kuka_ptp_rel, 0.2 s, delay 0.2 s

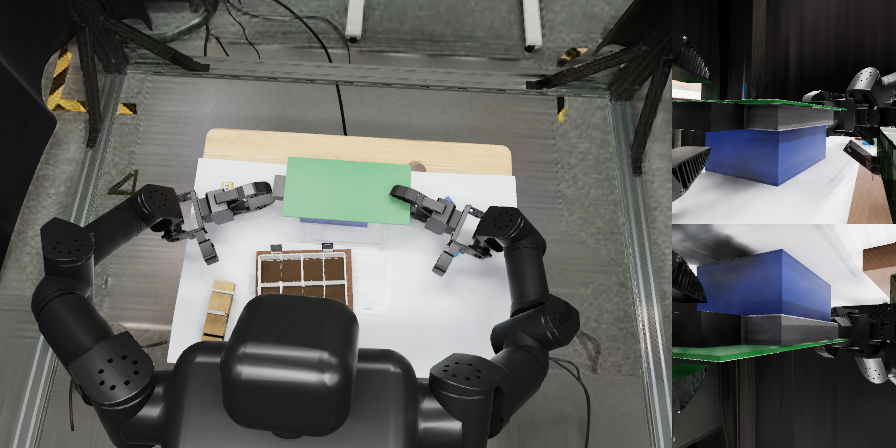R joints -35 -39 36 -50 83 -60 -48, 487 -173 76, 39 92 0, 0 0 100, 51. L joints -63 46 -104 -62 -42 -34 54, 478 116 74, 35 -94 0, 0 0 -100, 55. Camera 11 -47 1252, 32 0 -95, 5 -100 1

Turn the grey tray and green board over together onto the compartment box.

R: PTP_REL {A1 0.00, A2 0.01, A3 0.05, A4 0.05, A5 0.04, A6 -0.05, A7 -0.08}
R: GRIP(51.6)
L: PTP_REL {A1 -0.02, A2 -1.51, A3 0.28, A4 0.41, A5 0.76, A6 0.38, A7 -1.05}
L: GRIP(55.4)
